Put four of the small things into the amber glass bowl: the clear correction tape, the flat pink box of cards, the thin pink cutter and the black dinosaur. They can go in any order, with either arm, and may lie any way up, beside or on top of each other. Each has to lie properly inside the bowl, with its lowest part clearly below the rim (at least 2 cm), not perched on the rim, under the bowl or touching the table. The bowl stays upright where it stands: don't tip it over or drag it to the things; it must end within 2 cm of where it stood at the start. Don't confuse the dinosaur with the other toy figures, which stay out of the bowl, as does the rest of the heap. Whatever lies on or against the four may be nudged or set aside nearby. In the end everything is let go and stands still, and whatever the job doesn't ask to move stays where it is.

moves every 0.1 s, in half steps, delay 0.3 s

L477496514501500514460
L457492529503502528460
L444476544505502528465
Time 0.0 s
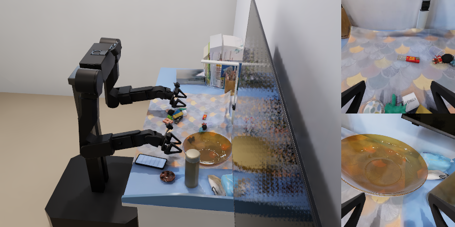C535 R515782580594533491500473404099e394781572 L526784697593537493492501400099e407783718

L442476558505498530485
L441484552505500530500
L441490550505500530500
L465492536504500516500
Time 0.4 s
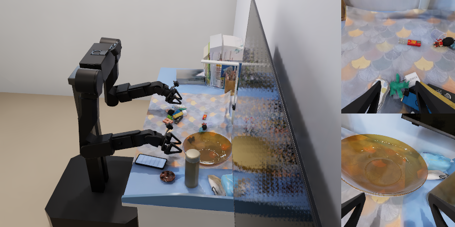C535 R515782580594533491500473404099e394781572 L516786701581558492490499400050e405782722

L485508530503498512500
L486530524502500518500
L489534529504500518500
L495524527505498512500
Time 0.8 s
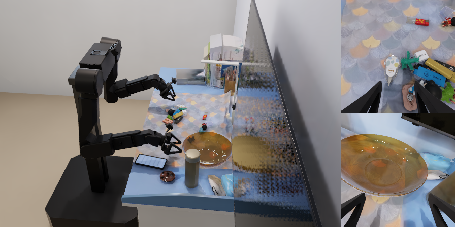C535 R515782580594533491500473404099e394781572 L507786708569572492489499401049e402779729

L508520515
L513520509
L515522509
L513518505
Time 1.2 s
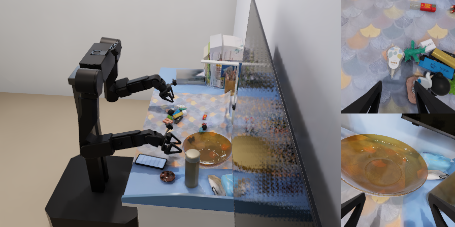C535 R515782580594533491500473404099e394781572 L505791710562578492488499401049e402779731

L516512502
L518510500e517498506
L518508500500500500500e519498508
L516510502
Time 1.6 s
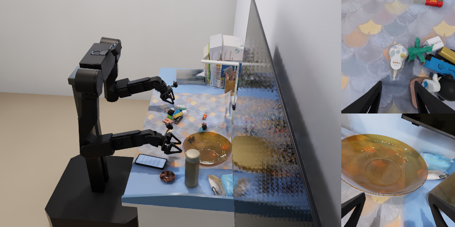C535 R515782580594533491500473404099e394781572 L506795711561579493489500401049e403778731

L515504505
L510498503
L508494501
L508494501
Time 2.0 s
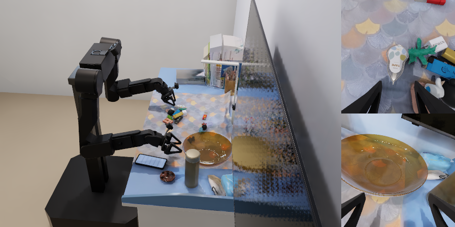C535 R515782580594533491500473404099e394781572 L508797711560579493489499401049e404778731

L510494501
L510494503
L506496503
hold
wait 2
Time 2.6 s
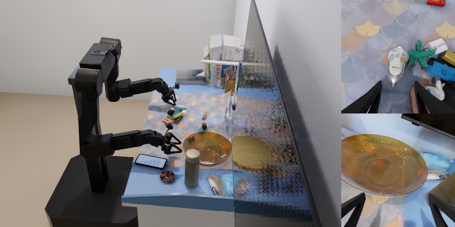C535 R515782580594533491500473404099e394781572 L509797711561579493489499401049e405778732

L505508508500512500500
L505514514500524500500
L510524523504512502500
L511526513
L510520495
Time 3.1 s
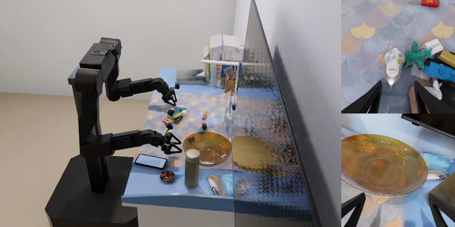C535 R515782580594533491500473404099e394781572 L509797710561578487482498402049e405778734

L509514489
L509514489
L507516487
L507516489
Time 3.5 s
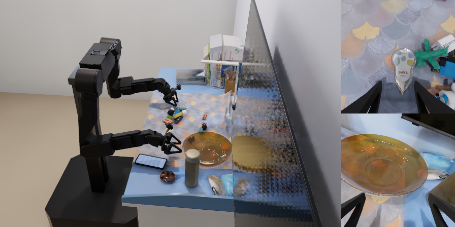C535 R515782580594533491500473404099e394781572 L512801714560579488480500402049e407776738

L507516487
L509514487
L505510487
L501506490
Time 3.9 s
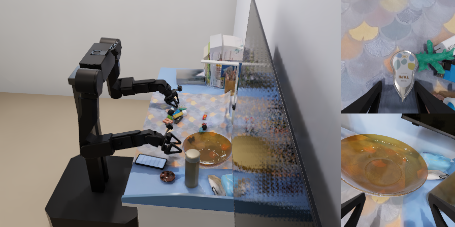C535 R515782580594533491500473404099e394781572 L513803714560579488480500402049e408776738

L499502490
L499502490
L499502490
L499502492
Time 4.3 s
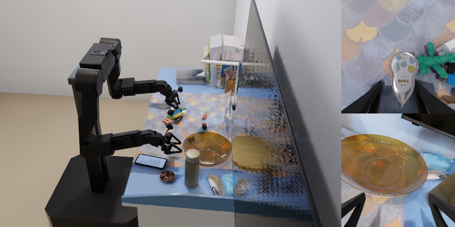C535 R515782580594533491500473404099e394781572 L514805713560579488480500402049e409776737

hold
hold
hold
L502500500500502500460
L500500500500502500460
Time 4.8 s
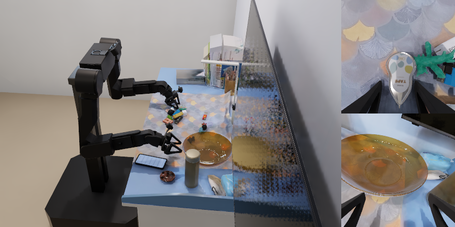C535 R515782580594533491500473404099e394781572 L514805712560579487480499402049e409777736

L502498502500500500466
L500498502502500500468
L500498502500500500468
L500498502500500500468
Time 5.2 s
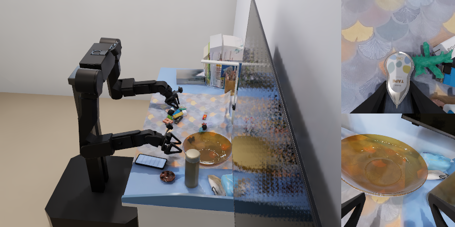C535 R515782580594533491500473404099e394781572 L514805712560579487479500402033e409777736

L500490502
L500480500
L500460500
L502440502
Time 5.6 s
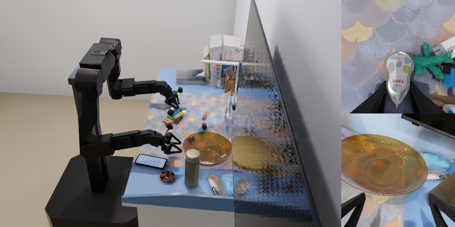C535 R515782580594533491500473404099e394781572 L514805712560579487479500402033e409777736

L508422503501500494490
L509416509501498494490
L509442509501500492490
L507470509501500492490
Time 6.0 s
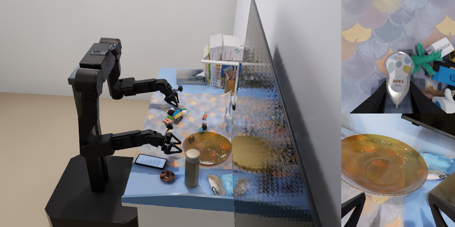C535 R515782580594533491500473404099e394781572 L513802711557581486478498402033e410777736

L499492510
L497494508
L499494508
L499494508
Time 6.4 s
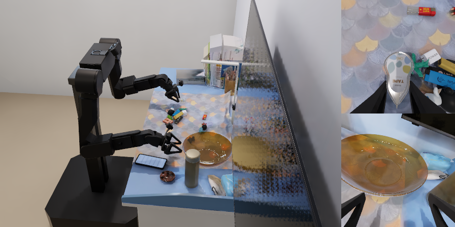C535 R515782580594533491500473404099e394781572 L514792711559580486479499402033e413776737

L497496506
L496498504
hold
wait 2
L505494473503506506490
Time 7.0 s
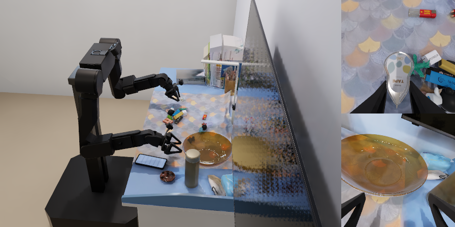C535 R515782580594533491500473404099e394781572 L515791712560579487479500402033e413776738

L512488444503512510490
L520482444502510502490
L524478437500510500490
L514488424501514508490e555498488
L523482409501518508490e571496485
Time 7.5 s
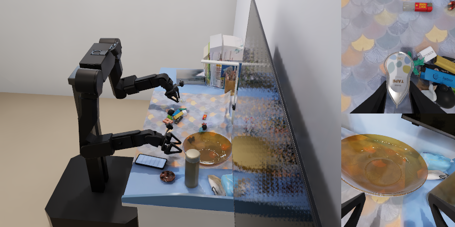C535 R515782580594533491500473404099e394781572 L515790708555582487475501403033e417776737

L520486444502512504490
L519490450502508504490
L513498432503512510490
L523488407501516510490e576488476
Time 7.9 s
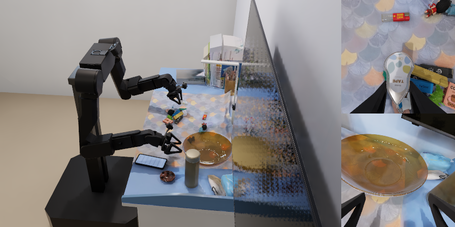C535 R515782580594533491500473404099e394781572 L518786696551585483467502406033e427776734

L520486440500510504490e560482498
L517492448505514506490
L515498448507512511490
L522490421503516510490
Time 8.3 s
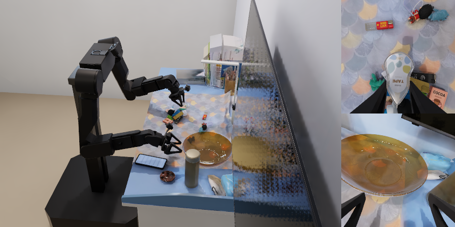C535 R515782580594533491500473404099e394781572 L520783684545587481460501408033e437775731

L520486442500510504490
L515494452506510503490e570456513
L515500448507510509490e579446510
L523492431511516507490
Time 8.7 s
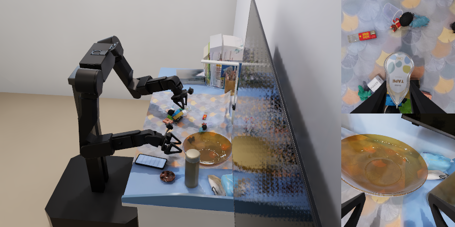C535 R515782580594533491500473404099e394781572 L523781673539590479453499412033e449770730

L522488456504510502490
L513500448502508504490e550468481
L509506433503510506490e555468468
L524492423506514501490
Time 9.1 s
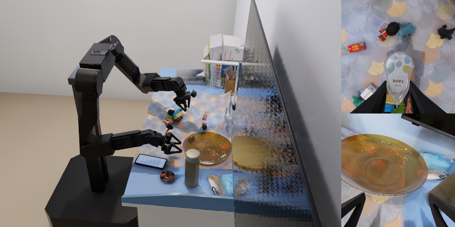C535 R515782580594533491500473404099e394781572 L526779664534592479447501415033e463761731

L521488448500506500490
L510502443500506502490e541470468
L511506434502508502490e549462465
L525496429506510497490
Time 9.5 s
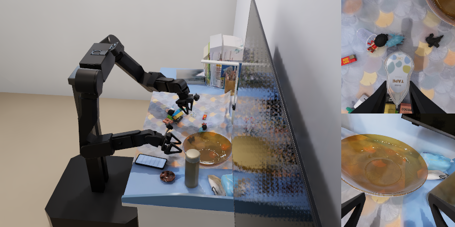C535 R515782580594533491500473404099e394781572 L528778653531592478442500419033e471756726

L521490448
L508504441500508500490
L513510434500508498490e536468458
L520504422500506498490e543460445
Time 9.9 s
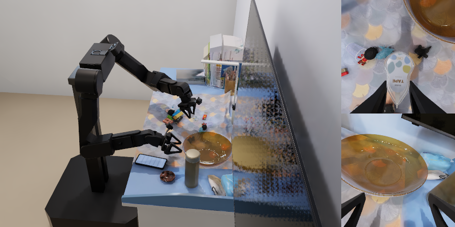C535 R515782580594533491500473404099e394781572 L531777642530592476439499421033e479751720

L519492448503506494490
L515498446500504496490
L514510438502506498490
L518506422502506498490e527468433
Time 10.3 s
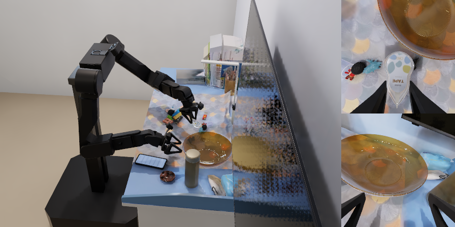C535 R515782580594533491500473404099e394781572 L533778632529592473435498424033e483747713

L512494440500506496490e525466453
L517498452501504494490
L521512446502504496490
L516516424502506498490
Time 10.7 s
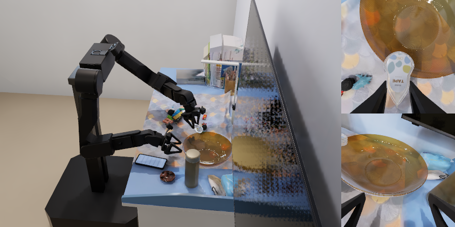C535 R515782580594533491500473404099e394781572 L535778618530590469432498427033e487744703

L506502439
L509518455502504500490
L518542460502504498490
L516554456504504500490
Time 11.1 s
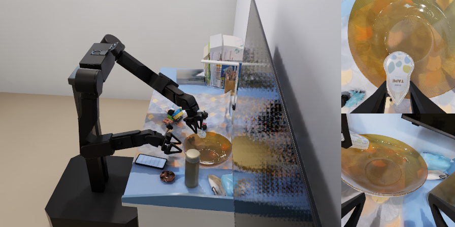C535 R515782580594533491500473404099e394781572 L539779608532589467430499429033e489741694

L504550457504506502490
L504548476
L509544491
L505538493e502488480
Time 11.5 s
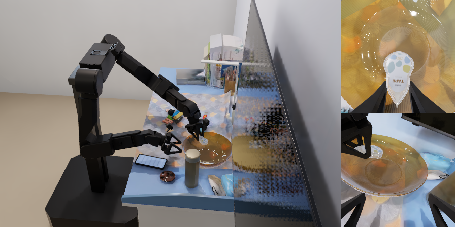C535 R515782580594533491500473404099e394781572 L541786600531588464427499432033e489740686

L497532488502502500490e502488480
L501522490504504498490
L503514494
L503510492
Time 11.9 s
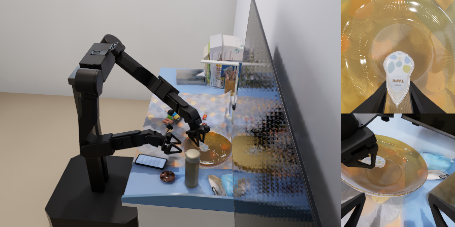C535 R515782580594533491500473404099e394781572 L542794598530588464427498432033e488740681

L501510488
L499512488
L499514490
L497510492
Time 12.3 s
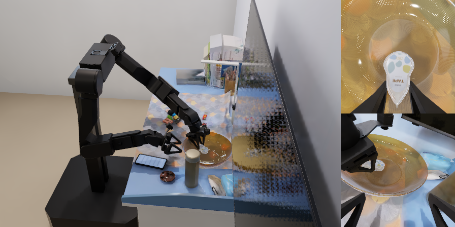C535 R515782580594533491500473404099e394781572 L542798598530588465427498432033e488739680

L495506492504502500516
L495502492504502500516
L497502490502502498515
L497500490
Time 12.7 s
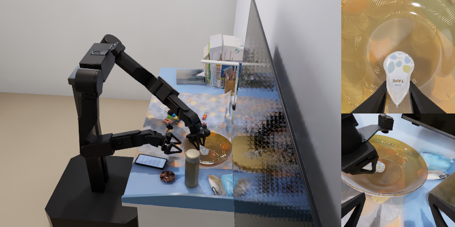C535 R515782580594533491500473404099e394781572 L543799597531588465427498432033e488739679

L495502492
L497500494
Le504490496
hold
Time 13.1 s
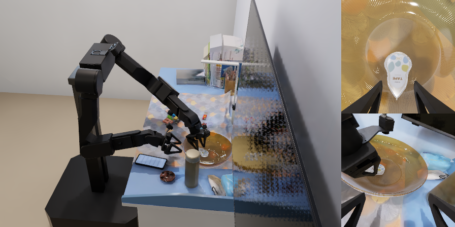C535 R515782580594533491500473404099e394781572 L542800597531588465426499433048e488739678

L506496503
L506496503
L504498502
hold
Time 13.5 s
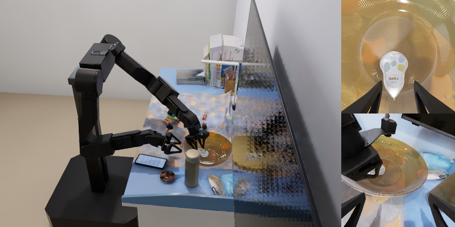C535 R515782580594533491500473404099e394781572 L541800596530589465425499433048e488738677

hold
hold
hold
hold
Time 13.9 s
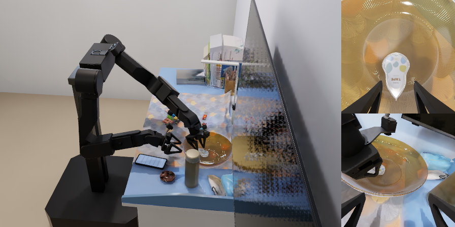C535 R515782580594533491500473404099e394781572 L542800596531588465426500433048e488738677

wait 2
L500472502
L498442502
L495404511498510498525
L490384523496516498525
L487414548496514496514
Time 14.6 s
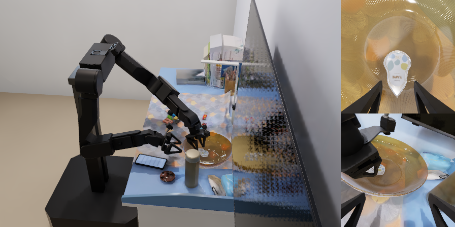C535 R515782580594533491500473404099e394781572 L542798597530590468427500432048e489737679

L480454558495512494500
L468482564496512498500
L468498539496510502500
L466506540498510502500
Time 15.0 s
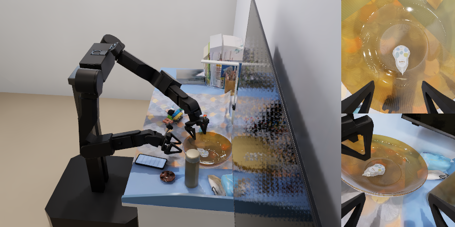C535 R515782580594533491500473404099e394781572 L540781604528590466422501438072e492734690

L461504548498510502500
L458506565498510502500
L473512555498506504500
L471508549498506502500
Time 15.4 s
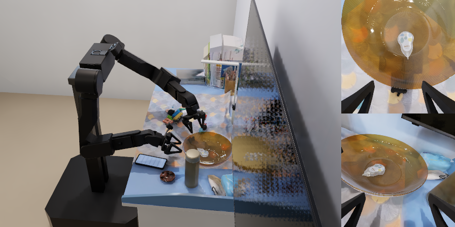C535 R515782580594533491500473404099e394781572 L536779614527589464418502443072e492735703

L465502550498510502500
L458504565498512502500
L475508555
L473506549498506502500
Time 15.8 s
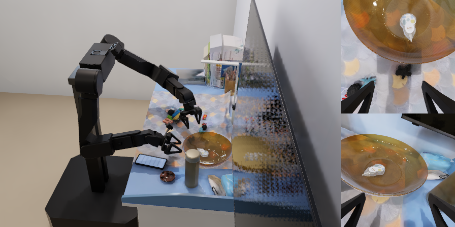C535 R515782580594533491500473404099e394781572 L532780625524590463415501447072e490737715

L463502548496510502500
L461506568498510502500
L476510557
L475506549500504500500
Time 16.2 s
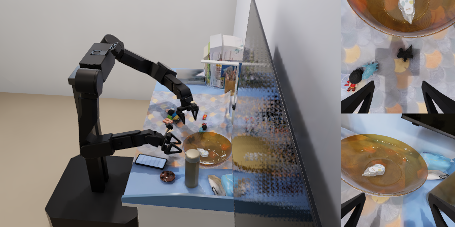C535 R515782580594533491500473404099e394781572 L528781636521590462412501452072e486737727

L463500546498510500500
L459506569498510502500
L476510559
L473506551500504502500
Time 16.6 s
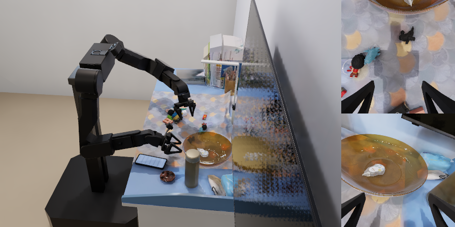C535 R515782580594533491500473404099e394781572 L523782647520590462410501456072e482736737

L463502546498512502500
L461506568500510502500
L476508559
L473504549500504500500
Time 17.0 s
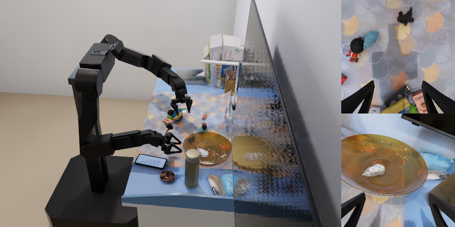C535 R515782580594533491500473404099e394781572 L519782658517591461408500461072e477733748

L464502546498512500500
L461506570500510502500
L476508559e458494541
L473506551500504502500e459496536
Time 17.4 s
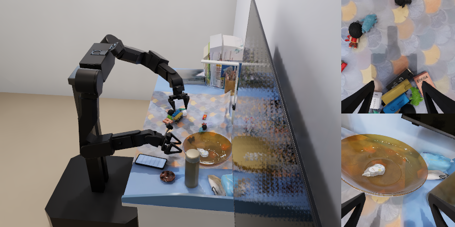C535 R515782580594533491500473404099e394781572 L515783669515591461406501466072e471730757

L464504546498510502500
L463506574502508502500
L476504559
L473506549502504502500
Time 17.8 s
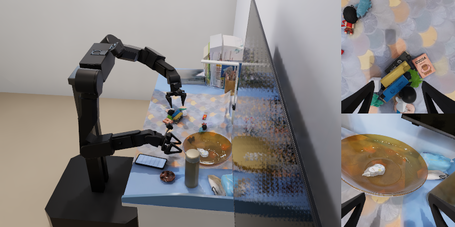C535 R515782580594533491500473404099e394781572 L510784680512591460404500471072e464727765

L465504548498510502500
L463508572502508502500
L476508563
L479520546502504500500
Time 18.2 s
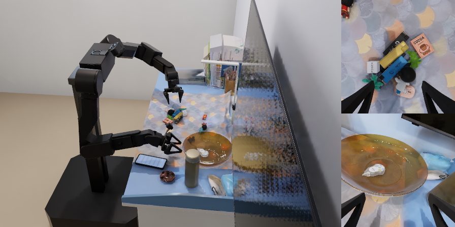C535 R515782580594533491500473404099e394781572 L506784691510591459403499475072e458721772

L476530537500510500500
L473538549504504504500
L481532550504500504500
L484532524
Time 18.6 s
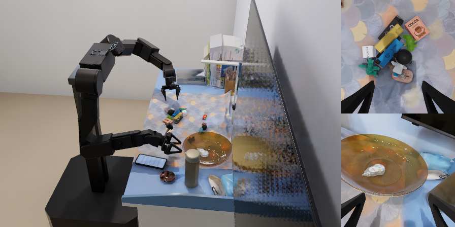C535 R515782580594533491500473404099e394781572 L501785700508590458402500481072e452717777

L493534507
L489532495
L489530489
L487528489
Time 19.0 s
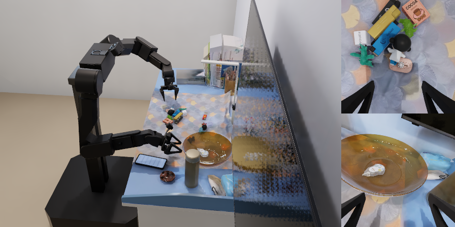C535 R515782580594533491500473404099e394781572 L499789707508591459402500482072e449715779

L489528493
L489526493
L487528491
L487522493
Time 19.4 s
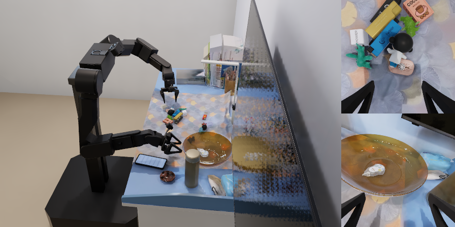C535 R515782580594533491500473404099e394781572 L500793706508591460402500482072e450718777

L486516497
L488512497
L490512499e494514499
L488512497
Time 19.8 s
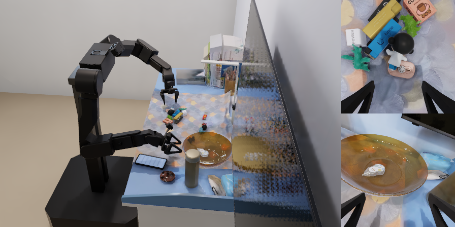C535 R515782580594533491500473404099e394781572 L500795705508591460402500482072e450719777

L492510497
L496504496
hold
hold
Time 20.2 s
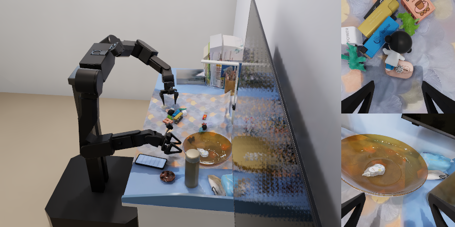C535 R515782580594533491500473404099e394781572 L499797705506591460402499482072e450720777

hold
hold
hold
hold
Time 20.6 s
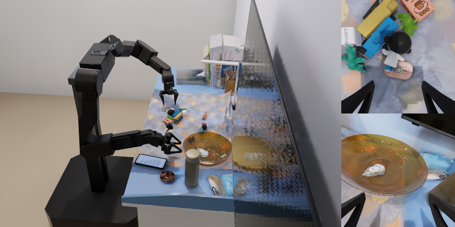C535 R515782580594533491500473404099e394781572 L498797705507591460402499482072e450721776

L501514492500502500500
L501524488
L499526486
L497524492
L500522498502500502500
